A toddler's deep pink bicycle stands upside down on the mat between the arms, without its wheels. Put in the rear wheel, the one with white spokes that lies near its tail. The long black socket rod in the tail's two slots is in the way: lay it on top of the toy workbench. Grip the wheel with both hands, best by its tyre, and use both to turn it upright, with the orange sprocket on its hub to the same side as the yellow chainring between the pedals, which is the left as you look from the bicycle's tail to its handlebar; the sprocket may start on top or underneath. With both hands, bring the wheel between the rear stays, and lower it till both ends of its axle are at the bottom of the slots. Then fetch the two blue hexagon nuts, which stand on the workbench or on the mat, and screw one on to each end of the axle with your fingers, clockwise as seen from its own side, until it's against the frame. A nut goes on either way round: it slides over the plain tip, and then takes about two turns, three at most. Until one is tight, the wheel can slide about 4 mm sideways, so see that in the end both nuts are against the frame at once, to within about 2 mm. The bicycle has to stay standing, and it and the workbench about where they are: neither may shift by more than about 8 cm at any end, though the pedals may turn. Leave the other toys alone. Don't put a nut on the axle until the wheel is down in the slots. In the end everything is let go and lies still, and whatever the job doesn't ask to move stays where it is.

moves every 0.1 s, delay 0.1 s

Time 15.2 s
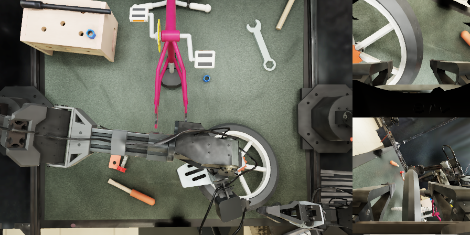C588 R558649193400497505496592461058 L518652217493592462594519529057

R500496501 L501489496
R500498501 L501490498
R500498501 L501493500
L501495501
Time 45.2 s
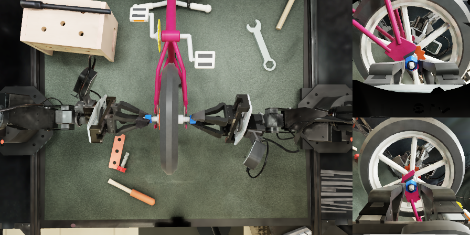C588 R510630252400501498502576435019 L487630251600500503498580560019

R500500502433500500500 L501500499566499500500
R500501501433499500500 L501500499566499500500
R500501501434499500500 L500500499566499500500
R500501501434499500500 L501500500566499500500
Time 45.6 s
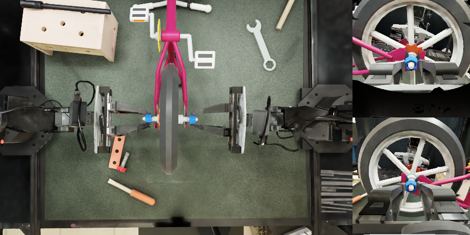C588 R509631252400500498502499400019 L487631251600499503497504600019

R500501501434499500500 L501500500566499499500
R500501501434499500500 L501500500565499500500
R501502500435499500500 L500500500565499500500
R500501500435499500500 L500500500565499500500
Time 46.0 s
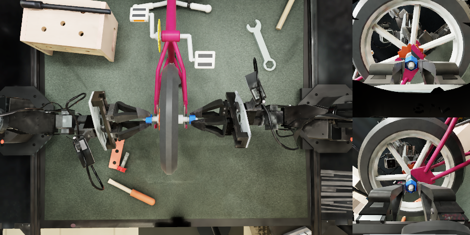C588 R509631252400499498502422437019 L487632252600499501498426567019

R500501500435499500500 L500500499565499499500
R500501500435499500500 L501500500565499499500
R500500499435499501500 L500500500565499499500
R500500500435499501500 L500500500565499499500
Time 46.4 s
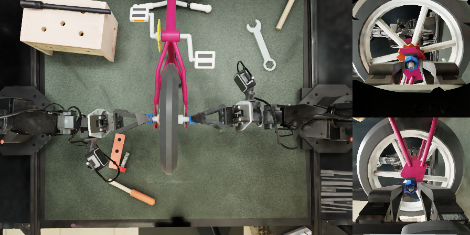C588 R509631252400499499500402520019 L487632253600500500500401485019

R501501500435499501500 L500499500565499499500
R501500500437499501500 L500499501562499499500
R501500499440499500500 L499499500560499499500
R500500499451499500500 L500499500549499499500
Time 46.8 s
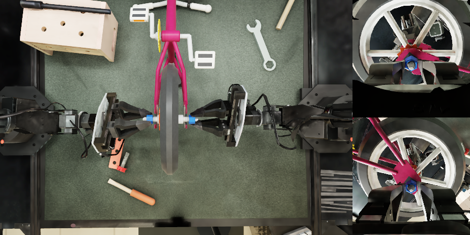C588 R509631252400499500500450587019 L488631253600501500500445416019

R500500500461500500500 L499499501539499499500
R500499500478500500500 L499500500521500500500
R500499500491500500500 L500499501508500500500
hold
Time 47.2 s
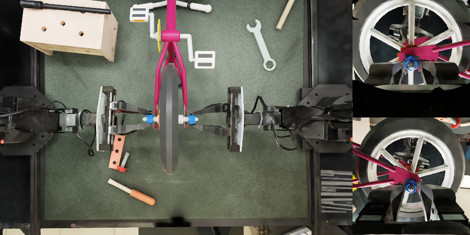C588 R509631251400500500500491600019 L488630253600501500500485401019

hold
hold
hold
R501500500500500500519 L499499500501500499519
R501498500500501501519 L499499501500500499519
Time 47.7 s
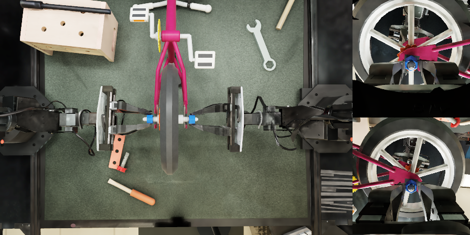C588 R509631251400500500500492600019 L488630253600502500500486401019

R501498500519501500513 L499499501481501500512
R502499499537501500500 L499501501463501500500
R502499501569501500500 L499501500430501501500
R501498501594501499500 L499500499406502501500
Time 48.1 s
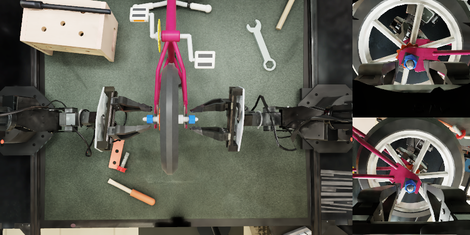C588 R509631251400500500500459591037 L488630254600500500500454411037

R501498501606501499500 L499501496394502501500
R501499502609501499500 L499500496392502501500
R501497503609501500500 L499499496391502501500
R501498504609501499500 L499499497391502501500
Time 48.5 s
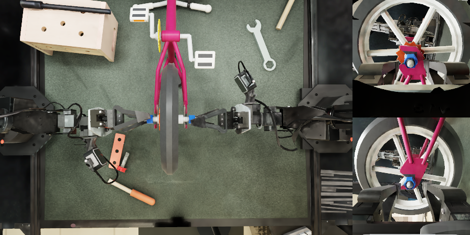C588 R509632251400500498501402479037 L487632253600499501499404527037

R501498503608501499500 L500498498391502501500
R501498503608501499500 L500499499391502501500
R501497502608501500500 L501499501393501501500
R501497500567501500500 L501498500431501500500
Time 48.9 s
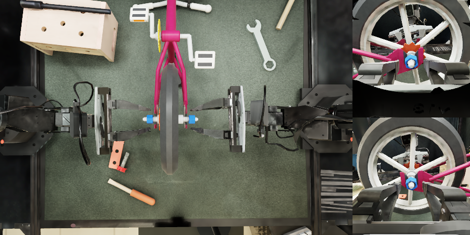C588 R509632252400502498503509400037 L487632251600500502498513599037

R500497500567501500500 L501498500431501500500
R501498501587501500500 L501500499412502501500
R501498500604500500500 L501501500396502501500
R501500500606501499500 L500502500393502502500
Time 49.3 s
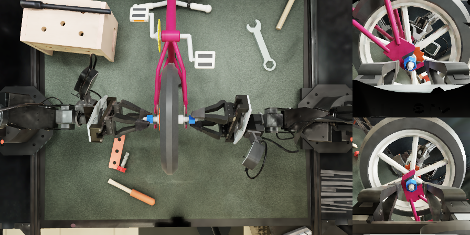C588 R509630252400501499502593463037 L487629251600501502499595533037

R501503501606502498500 L500501499393502502500
R500503501606502498500 L500502499393502502500
R501504501607502498500 L499503498393502502500
R500503501566501499491 L500503496433502501492
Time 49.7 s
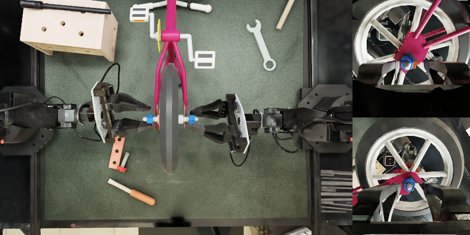C588 R509630251400500500500551586037 L488629254600501501500546411037

R500503502525501499491 L500504495474502500492
R501503504505501499478 L500504497495501500478
R501503503502501499482 L499503497499501501481
R501503501501500499489 L499503498499500501490
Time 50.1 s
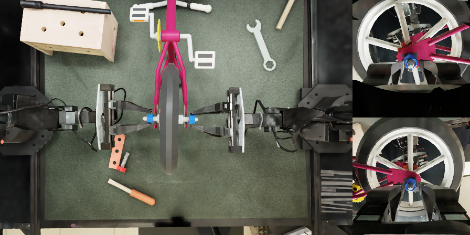C588 R509630251400500501501514599021 L488629253600501499499509400021

R500502500501500500492 L499503500499500501492
R501503500501500500492 L499502500499500501492
R501502501500500500492 L499502500499500501492
R500501501483500500490 L500502499516500500490
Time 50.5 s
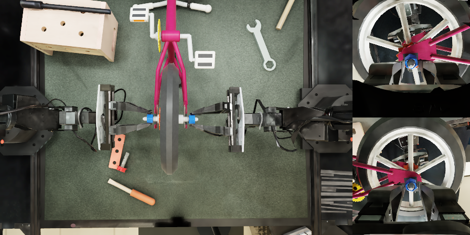C588 R509630251400499501501513599020 L488629253600501499499508400020

R501502500466499500490 L500502499533499500490
R500502501444499500490 L500502499554499500490
R500501500430499500490 L500502500568499500490
R500501499421499500490 L500501502576499499490
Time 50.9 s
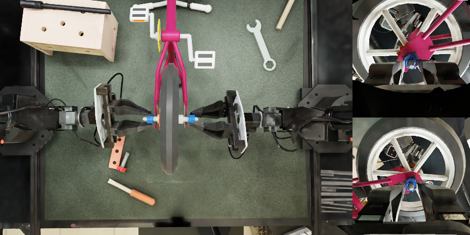C588 R509630252400500500500561579020 L488629252600501500500554416019

R500501499418499501490 L500501502579499499490
R500500499417499501490 L501500502580498499490
R499500498417499501490 L501500502580498499490
R500500498417499501490 L500500502579498499490
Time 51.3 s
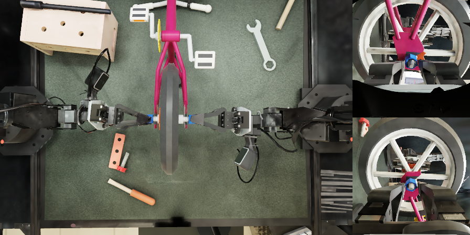C588 R509630253400501499501599485020 L488630251600501501499600503019

R500499498417499501490 L501499502579498499490
R500499499417499501490 L500499502580498499490
R500499499417499501490 L501498501580499498490
R500499500417499501490 L500498501579499498490
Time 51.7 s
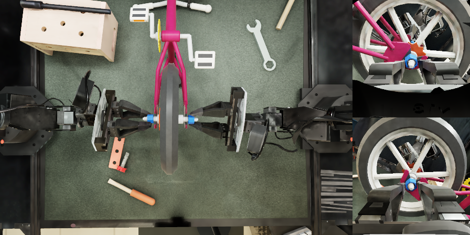C588 R509631253400501499502532405020 L488631251600501502498548588019

R500499501418499501490 L501498501579499498490
R500499500418499501490 L501498500580499498490
R500500501418500501490 L500498499579499498490
R500500501418500501490 L501498499579499498490
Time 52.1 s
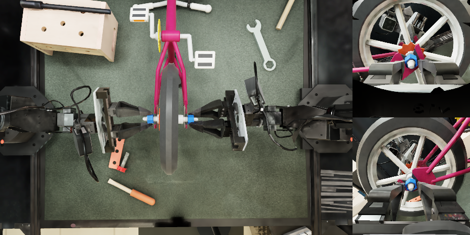C588 R508632252400500498501430428020 L488632252600500501499447585019

R500500501418500502490 L501498499579499498490
R500501501418500502490 L501499499578499498490
R500501502419500501490 L500500498578499499490
R501501501422499501490 L500500498575499499490
